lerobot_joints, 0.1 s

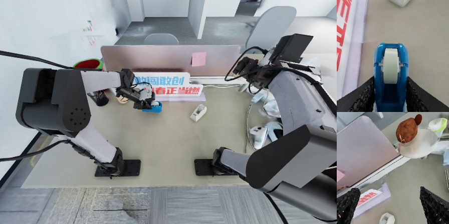R joints -26 68 63 -26 -12 16, 352 -362 273, 84 -18 -51, -40 -85 -35, 92. L joints -5 96 63 -45 38 84, 315 97 90, 9 -63 -77, -99 2 -14, 42. Camera -77 -4 558, 59 0 -81, -1 -100 0
{"right_j1.pos": -26.4, "right_j2.pos": 67.9, "right_j3.pos": 62.8, "right_j4.pos": -26.3, "right_j5.pos": -12.5, "right_j6.pos": 16.4, "right_grip.pos": 98, "left_j1.pos": -5.3, "left_j2.pos": 95.9, "left_j3.pos": 62.7, "left_j4.pos": -45.2, "left_j5.pos": 38.0, "left_j6.pos": 84.4, "left_grip.pos": 45}

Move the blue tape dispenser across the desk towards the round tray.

{"right_j1.pos": -31.4, "right_j2.pos": 76.9, "right_j3.pos": 71.1, "right_j4.pos": -26.9, "right_j5.pos": -17.6, "right_j6.pos": 14.2, "right_grip.pos": 99, "left_j1.pos": -8.6, "left_j2.pos": 101.5, "left_j3.pos": 68.0, "left_j4.pos": -55.4, "left_j5.pos": 41.4, "left_j6.pos": 88.3, "left_grip.pos": 0}
